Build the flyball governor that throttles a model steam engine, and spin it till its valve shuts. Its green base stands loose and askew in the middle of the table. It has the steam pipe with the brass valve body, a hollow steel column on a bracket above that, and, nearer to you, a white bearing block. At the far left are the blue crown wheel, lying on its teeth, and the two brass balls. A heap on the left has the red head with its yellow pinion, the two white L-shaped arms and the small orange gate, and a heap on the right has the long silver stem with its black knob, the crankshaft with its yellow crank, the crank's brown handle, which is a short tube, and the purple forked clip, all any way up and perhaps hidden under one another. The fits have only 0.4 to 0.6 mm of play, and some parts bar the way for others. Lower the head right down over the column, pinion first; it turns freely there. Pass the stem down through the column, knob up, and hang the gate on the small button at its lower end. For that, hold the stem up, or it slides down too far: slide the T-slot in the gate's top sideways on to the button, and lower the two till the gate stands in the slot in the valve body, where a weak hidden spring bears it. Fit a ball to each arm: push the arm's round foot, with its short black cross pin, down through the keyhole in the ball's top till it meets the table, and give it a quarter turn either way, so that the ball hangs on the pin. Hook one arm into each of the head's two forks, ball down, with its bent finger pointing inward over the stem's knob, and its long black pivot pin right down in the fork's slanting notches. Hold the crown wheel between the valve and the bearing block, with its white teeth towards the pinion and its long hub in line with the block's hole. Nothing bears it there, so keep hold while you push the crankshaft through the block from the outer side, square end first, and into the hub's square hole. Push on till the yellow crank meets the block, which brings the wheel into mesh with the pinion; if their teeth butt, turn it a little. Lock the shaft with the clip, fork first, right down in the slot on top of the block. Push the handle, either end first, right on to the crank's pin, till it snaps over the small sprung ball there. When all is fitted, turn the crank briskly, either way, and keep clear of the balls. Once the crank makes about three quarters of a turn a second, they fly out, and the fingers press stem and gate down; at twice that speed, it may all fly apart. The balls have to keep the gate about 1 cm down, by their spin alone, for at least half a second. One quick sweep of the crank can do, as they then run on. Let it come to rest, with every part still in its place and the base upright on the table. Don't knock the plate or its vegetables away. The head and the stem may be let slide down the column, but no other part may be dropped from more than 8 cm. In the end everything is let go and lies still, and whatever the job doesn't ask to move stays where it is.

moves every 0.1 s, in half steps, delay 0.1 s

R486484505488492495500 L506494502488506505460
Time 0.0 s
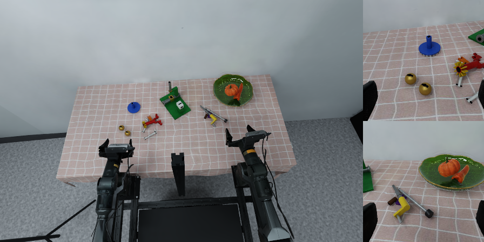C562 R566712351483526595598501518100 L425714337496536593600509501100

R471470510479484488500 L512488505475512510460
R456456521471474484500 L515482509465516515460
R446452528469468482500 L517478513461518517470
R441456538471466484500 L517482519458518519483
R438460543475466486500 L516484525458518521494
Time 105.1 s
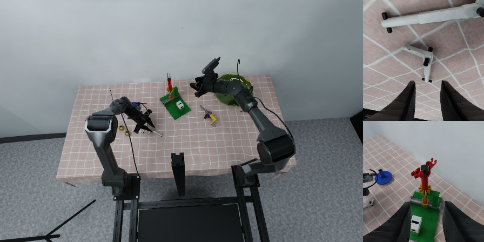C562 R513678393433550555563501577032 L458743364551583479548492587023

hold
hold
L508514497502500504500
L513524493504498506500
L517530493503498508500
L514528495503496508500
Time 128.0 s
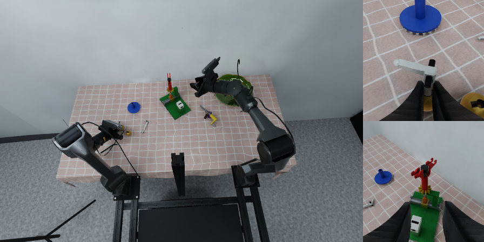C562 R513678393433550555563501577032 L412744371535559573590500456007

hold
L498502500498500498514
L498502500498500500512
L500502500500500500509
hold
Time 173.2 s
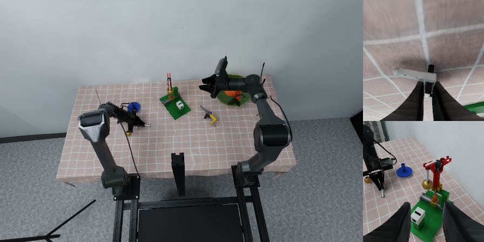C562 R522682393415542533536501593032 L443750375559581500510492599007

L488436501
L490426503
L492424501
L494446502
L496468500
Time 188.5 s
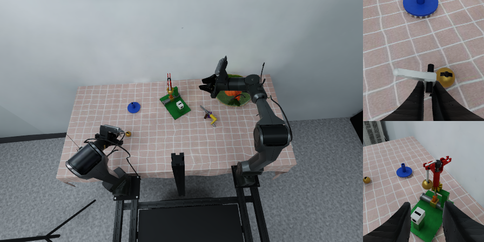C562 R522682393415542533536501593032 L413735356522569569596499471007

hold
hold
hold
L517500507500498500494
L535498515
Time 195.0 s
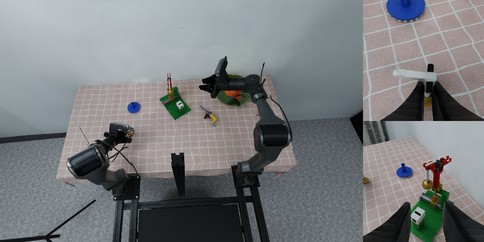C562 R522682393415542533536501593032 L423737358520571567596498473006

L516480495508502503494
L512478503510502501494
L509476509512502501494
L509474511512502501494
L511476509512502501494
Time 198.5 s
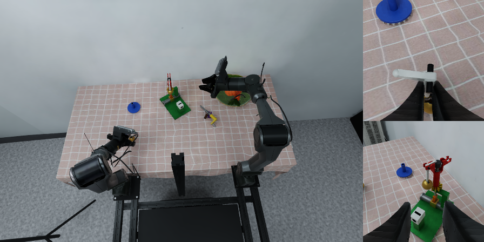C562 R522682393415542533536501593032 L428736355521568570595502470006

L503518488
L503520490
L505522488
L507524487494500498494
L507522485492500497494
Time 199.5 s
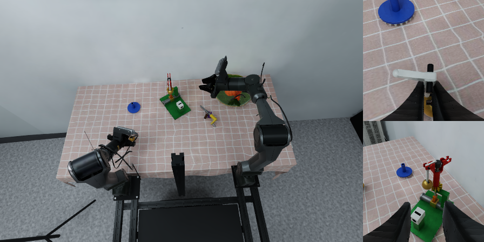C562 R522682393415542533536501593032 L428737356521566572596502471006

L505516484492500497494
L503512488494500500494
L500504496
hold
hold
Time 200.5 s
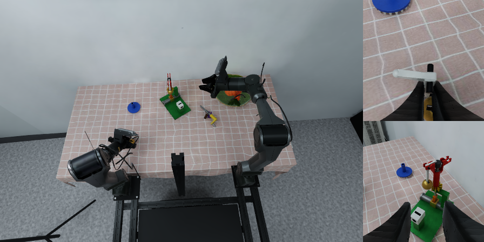C562 R522682393415542533536501593032 L429740353521569570596500472006

R480518496492496493523 L504482506502502498494
R460536493483494489523 L507466509502504496494
R443552490475492482512 L497452516502500498494
R437562489471492480500 L482446523500494500494
R437564489472494478500 L458452531500484502494
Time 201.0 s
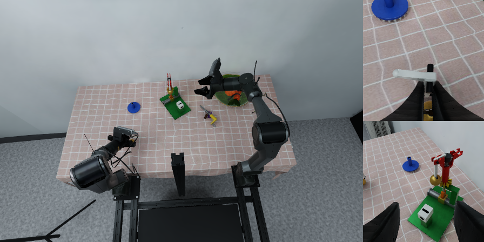C562 R515688392417551523532509594054 L429734355522568570596499471006

R439564489474496476500 L439460537500476502494
R439564487478496476500 L427468541502474502494
R439562487480498474500 L421472542502472502494
R437560485484498475500 L419480540502472500494
R435558483486500475500 L419486538500470500494
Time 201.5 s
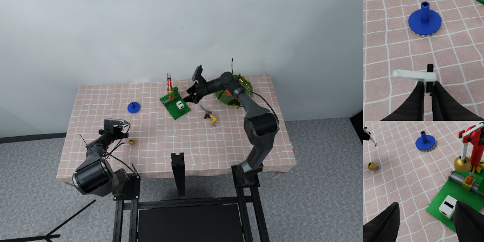C562 R502701388426567509529520593054 L416728362509568572599500487006

R435556483490500475500 L415490536500470500494
R435554481492500475500 L413490533500468500494
R435550481496500478500 L409492531500468498494
R433548481498502478500 L410492527502468498494
R431546479500502480500 L414494523502470498494
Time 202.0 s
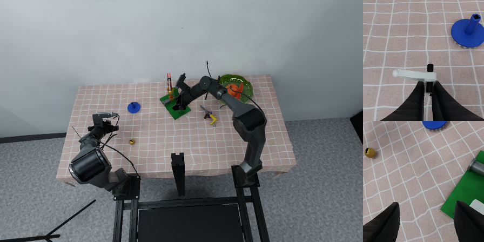C562 R488713382438579502531522592054 L399727369495569572600501507006

R431544479501502482500 L418494520502472498494
R432542475503502484500 L445496514500482500494
R430538475507502485500 L467496508502490500494
R428534470509502487500 L486498505
R428532470509502489500 L492498505
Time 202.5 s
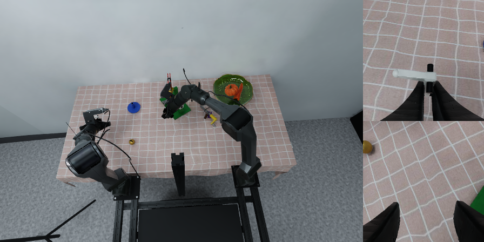C562 R476721376448585501533519593054 L390726370487569571598500518006

R428530468511502491500 L494496506
R428528466511502493500 L494496504
R427524462512502495500 L496496504
R427522460512502497500 L498498504
R427518458512500499500
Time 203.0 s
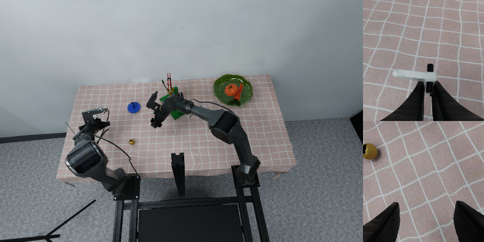C562 R461729367455589505534512593054 L389726371486569571598500519006

R429516456514500501500
R429516452514500503500
R430514450514500505500
R430512448512498507500
R432510449512498507500
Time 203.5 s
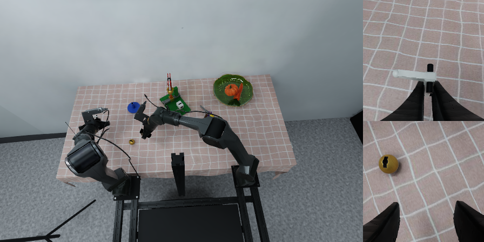C562 R448734356457589511534505594054 L389726371486569571598500519006

R450504466510498507500
R456506471508498507500
R458506475508498507500
R458506477508498507500
R463504481508500507500
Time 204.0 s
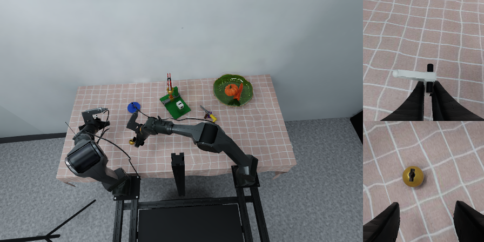C562 R440738349456589513532502595054 L389726371486569571598500519006

R469506486506498506500
R472506494506498506500
R476508500504498506500
R478506502504498506500
R478506500504498506500
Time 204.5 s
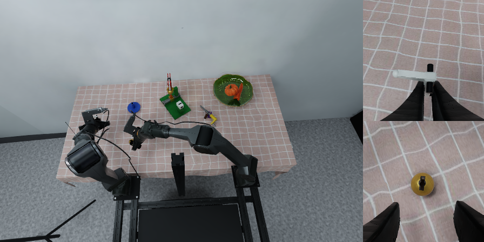C562 R437741348455588514532502595054 L389726371486569571598500519006

R478504498504498506500
R478504498504498506500
R482498499504498506500
R484494497504500506500
R486490497504500506500
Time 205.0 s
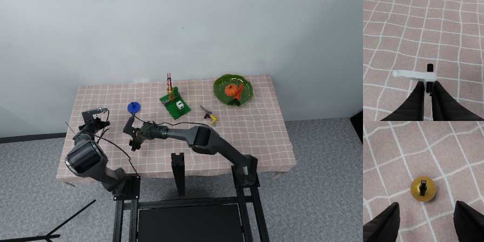C562 R435744348455588514532502595054 L389726371486569571598500519006

R486490497504498504500
R488490499504498504500
R490490499504498504500
R492494497
R494494500
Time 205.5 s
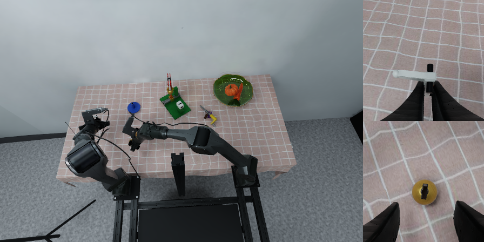C562 R434743348453587515532501595054 L389726371486569571598500519006

R496496500
hold
hold
R492512503
R486522505
R484530505
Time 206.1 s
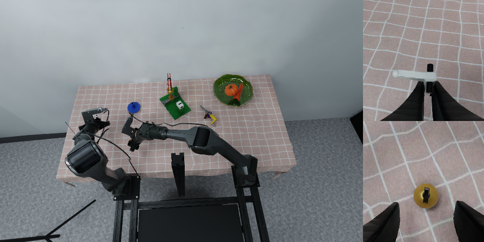C562 R432743348452587515531501595054 L389726371486569571598500519006

R488530503
R490526503
R492520503
R492518503
R492518503
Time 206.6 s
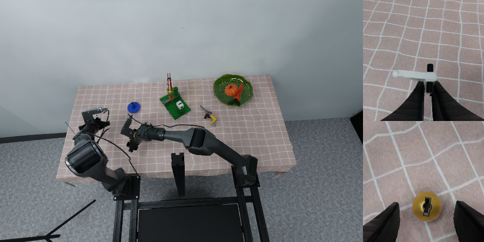C562 R430748349453587515531501595054 L389726371486569571598500519006

R492518503
R494514502
R498510502
R500506500
hold
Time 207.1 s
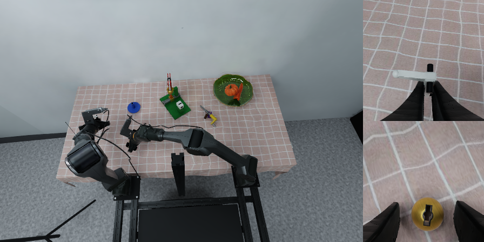C562 R429750349452587515531501595054 L389726371486569571598500519006

R502504500
R502504500
hold
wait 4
R500500500500500500460
R500500500500500500460
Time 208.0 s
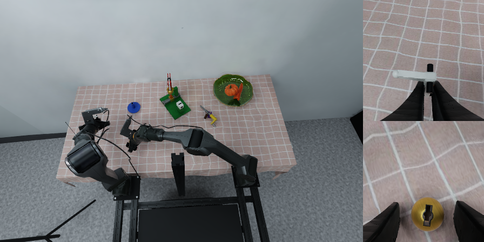C562 R429751349453587515531501595047 L389726371486569571598500519006

R500500500500500500460
R500500500500500500470
R500500500500500500470
R500500500500500500470
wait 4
R506488498
R510476497
R512458497
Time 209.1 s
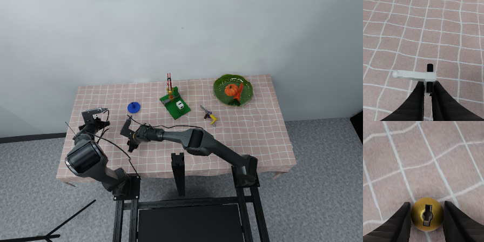C562 R429751349453587515531501595032 L389726371486569571598500519006

R510440497
R506424496
R504416496
R502432498
R498452498
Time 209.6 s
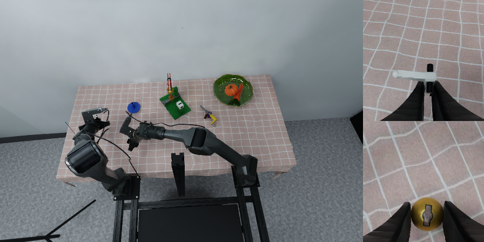C562 R431742349454588515532500595032 L389726371486569571598500519006

R498468498
R498476498
R498476498
R498476498
R496478498
R496484498
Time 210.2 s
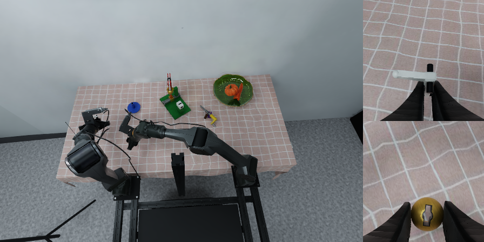C562 R431739349454587515532500595032 L389726371486569571598500519006

R498492498
hold
hold
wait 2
R508504521
R515504543
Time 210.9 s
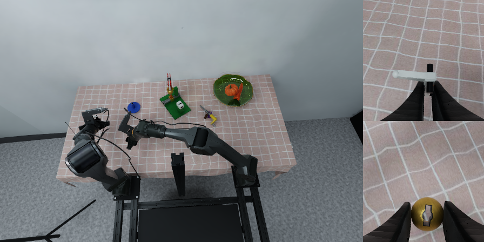C562 R431738348453587515531500595032 L389726371486569571598500519006

R521504562
R528504578
R532506585
R530508581
R530516577
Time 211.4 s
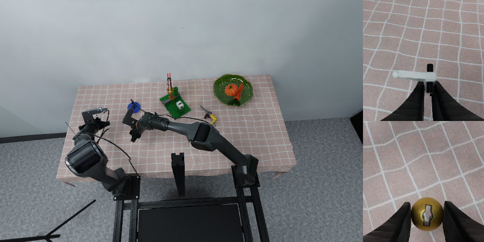C562 R435738360453587515531501595032 L389726371486569571598500519006

R529522570
R520522552
R513538537
R508546527
R504548522
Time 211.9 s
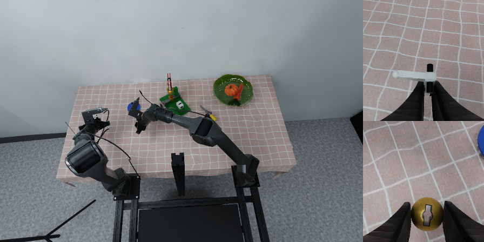C562 R439740370452587514530501595032 L389726371486569571598500519006

R506544521
R507542517
R505540512
R503538510
R505538510
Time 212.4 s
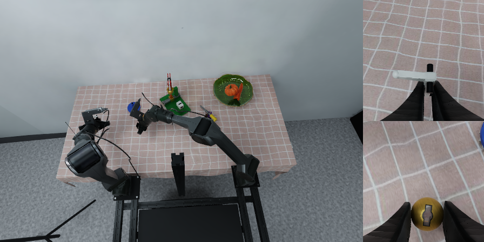C562 R439745371452587514530501595032 L389726371486569571598500519006

R505538510
R505538510
R505534510
R505528510
R505522510
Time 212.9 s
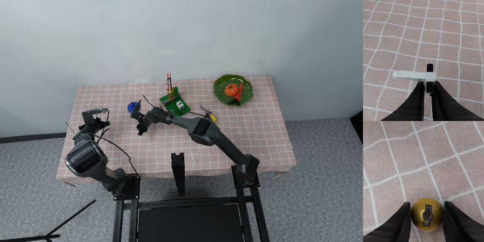C562 R439749371452587514530501595032 L389726371486569571598500519006

R507520511
R505518510
R505518510
R505516508
R504510504
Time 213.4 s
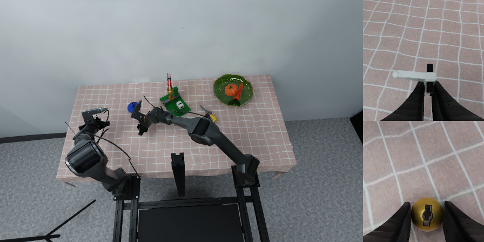C562 R440750372452587514531501595032 L389726371486569571598500519006

R502504500
hold
hold
R500502498500502498525
R502502498500502498525
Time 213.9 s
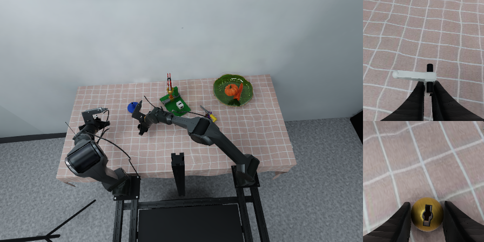C562 R440751372452587514531501595035 L389726371486569571598500519006

R500502498500500500520
hold
hold
hold
hold
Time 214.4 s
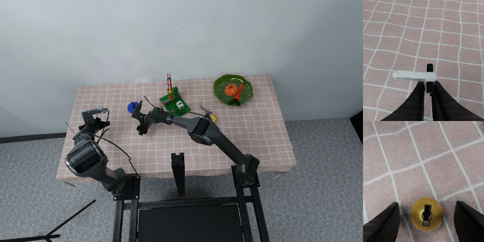C562 R440751372452587515532501595054 L389726371486569571598500519006

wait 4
R514472499502502500500 L518500505500506500494
R530446498504504500500 L535502511500512500494
R532434500504504502500 L543502511500514500494
R541438515513510511500 L559502513500518500494
R556454530521516518500 L571504513498522498494
R568472533524520526500 L581504510500524498494
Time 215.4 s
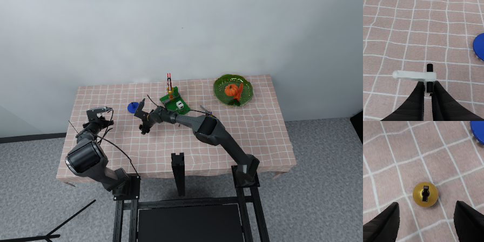C562 R448742372451584520534497594054 L397727374493569572600500509006

R570478531526518530500 L586502509500526500494
R567474511523512534500 L588502505500526500494
R565470495521506538500 L586502503500526500494
R560466475515500537500 L584502498502526500494
R557466464511496537500 L583502494502526500494
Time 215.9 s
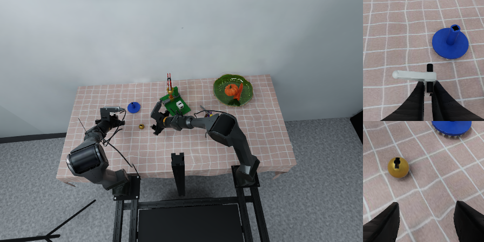C562 R463740372437569536542491590054 L414728376507569572600499491006

R552466454505494535500 L585502490502526500494
R548468448502492532500 L585502488500528500494
R542470447498492530500 L585504484500528500494
R538472451496492526500 L580504482500526500494
R525478468496496520500 L557504484502518500494
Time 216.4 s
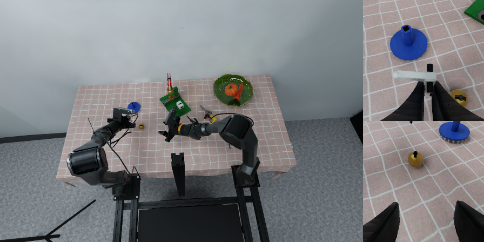C562 R473735361423554533538498592054 L431729375520569569596499472006

R511484485499498512500 L547506486502514500494
R502488498500500506500 L541508485502512498494
R500492502 L539510485500514498494
R500494504 L533510486500512498494
R502494504 L527510488500510500494
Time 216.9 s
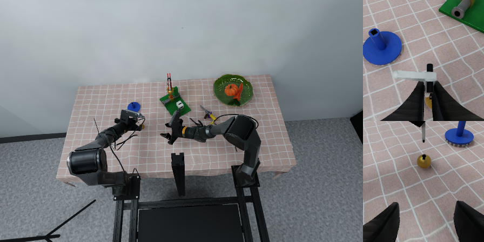C562 R475733359420551532537501593054 L438730373526568568593500464006

R502496504 L517516489
R500496502 L511520491
L507524492
L505524492
L505524492
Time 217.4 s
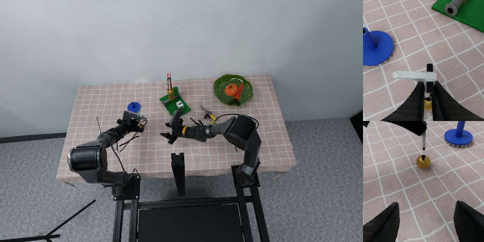C562 R475733359420551532537501593054 L440733373528568568592500461006

L505516492
L505510492
L505506492
L505506492
L505506492
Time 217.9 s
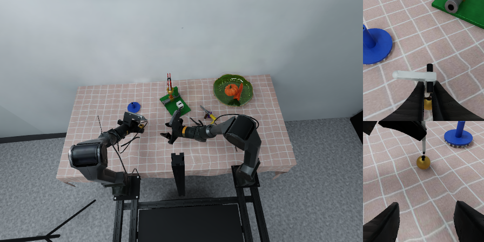C562 R475733359420551532537501593055 L440734372528568568592500461006

L505506492
L504504494
L504502496
hold
hold
hold
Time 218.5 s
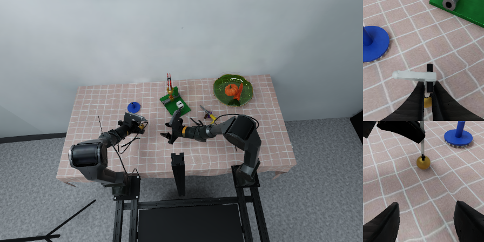C562 R475733359420551532537501593055 L441735372529569567592500461006

hold
L500502500
L498504500
L498504502500504500494
L498504502
L498504502500506502494
L494502504
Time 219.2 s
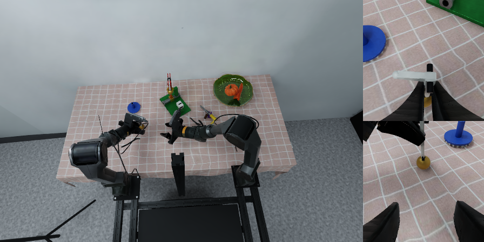C562 R475733359420551532537501593054 L442736371531569566591499458006

L494502504
L496500506
L496502506
L494502506
L494504506
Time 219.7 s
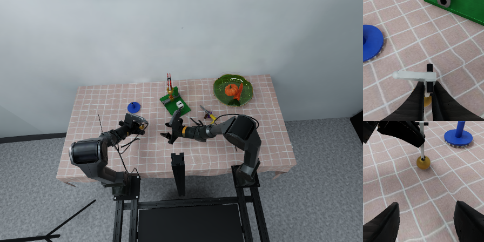C562 R475733359420551532537501593054 L442736371532569565590499457006

L492504503
L492508503
L492512501
L492514501
L492518499
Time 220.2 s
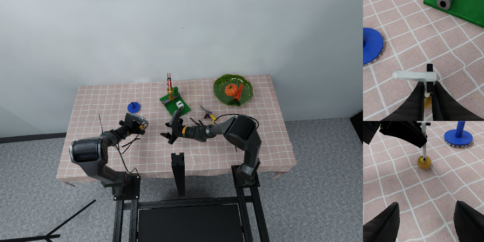C562 R475733359420551532537501593054 L442736372532567567590500457006

L490518495
L490516493496498504494
L491518491494498504494
L491518491494498504494
L491518491494498504494
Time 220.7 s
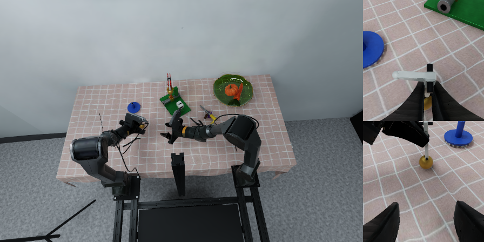C562 R475733359420551532537501593055 L442736373533566568590500457006

L491516491492498503494
L491516491492498503494
L491516491494498504494
L493514491494498502494
L493514491494500504494
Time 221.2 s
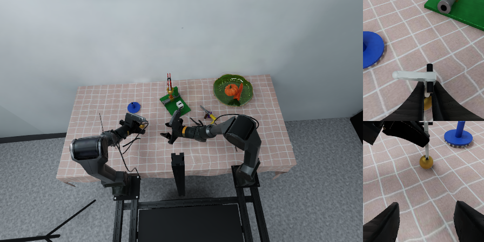C562 R475733359420551532537501593055 L442736373533566568590500457006

L491514491494498504494
L491514491494498504494
L493514491494498504494
L493514491494498504494
L493514491494500504494
L493512491494500502494
L492512493494498502494
L494512494494498502494
L494512494496498502494
L494512494496498504494
L494512494496498504494
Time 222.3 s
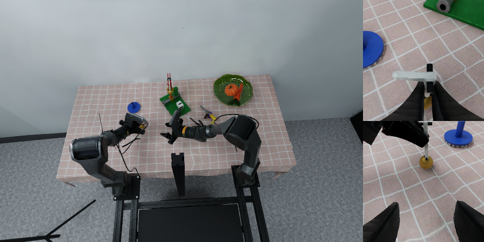C562 R475733359420551532537501593055 L442736373533566568590500456006

L494512494494498504494
L494512494494498504494
L494512494494498502494
L494512494494498504494
L494508494496498504494
L494504494
L492498493496498504494
L492494493494498504494
L494488496
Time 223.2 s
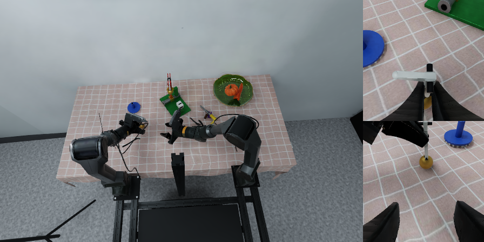C562 R475733359420551532537501593055 L442736373533567567590499457006

L496484498
L496478500
L498474502
L500474506
L501476510506500498494
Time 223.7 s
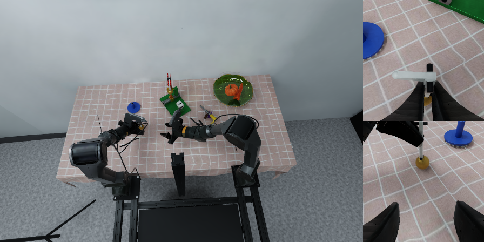C562 R475733359420551532537501593055 L441736370531571564590499457006

L501476512508500499494
L501476512508500499494
L501476512508500499494
L501476512508500499494
L503478512508500499494
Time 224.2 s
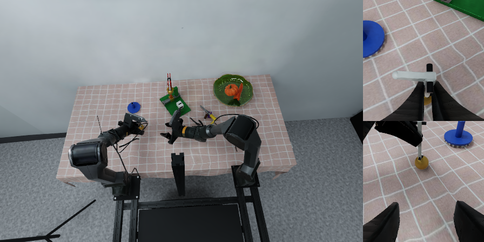C562 R475733359420551532537501593055 L440736370530571563591499458006

L505478512508502497494
L507482511508502497494
L507486509506502496494
L508488507504502496494
L508492507
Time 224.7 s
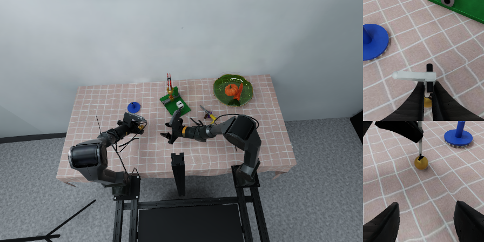C562 R475733359420551532537501593055 L440734371530570565591500458006

L506494504
L504498500
hold
hold
R479506508494502494500 L490488501500496500494
R461514517491504487500 L480474504500492500494
